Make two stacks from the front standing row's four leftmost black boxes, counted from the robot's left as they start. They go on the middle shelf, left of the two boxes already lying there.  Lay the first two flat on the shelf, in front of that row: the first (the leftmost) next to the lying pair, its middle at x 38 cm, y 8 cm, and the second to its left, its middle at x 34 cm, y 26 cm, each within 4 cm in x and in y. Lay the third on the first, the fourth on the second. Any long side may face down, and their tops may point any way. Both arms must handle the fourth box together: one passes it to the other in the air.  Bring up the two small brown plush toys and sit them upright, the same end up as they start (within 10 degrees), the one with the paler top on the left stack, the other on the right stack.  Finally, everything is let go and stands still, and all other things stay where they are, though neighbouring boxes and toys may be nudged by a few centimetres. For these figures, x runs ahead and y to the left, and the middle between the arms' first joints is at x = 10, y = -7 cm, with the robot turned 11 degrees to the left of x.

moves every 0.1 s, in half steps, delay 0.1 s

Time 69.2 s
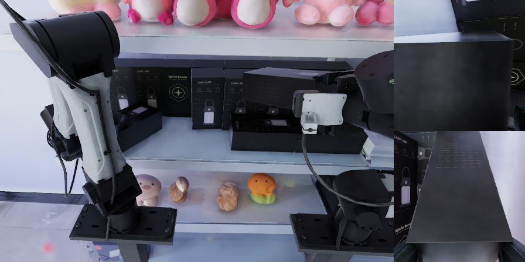C536 R559566364474527593494404526065 L446615396537539584521408533098

L496466488511514508500
L494470489512514510500
L492470489512512510500
L492470487512512510500
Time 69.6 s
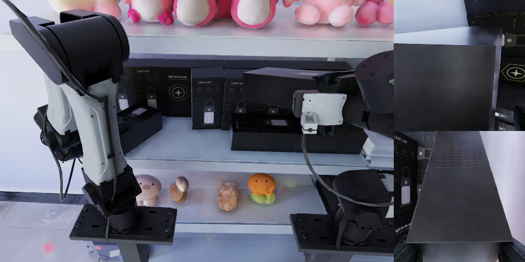C536 R559566364474527593494404526065 L444615393536545582525411538098

L490470485510510511500
L490468485510512511500
L490466485510512513500
L490468485512510510500
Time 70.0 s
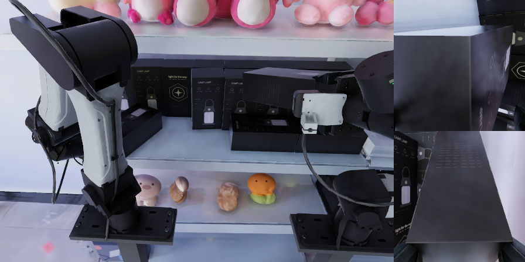C536 R559566364474527593494404526065 L442615389535551579529414543098

L491476485511508506500
L495486485508506501500
L499484492510506498500
L501482496510506496500
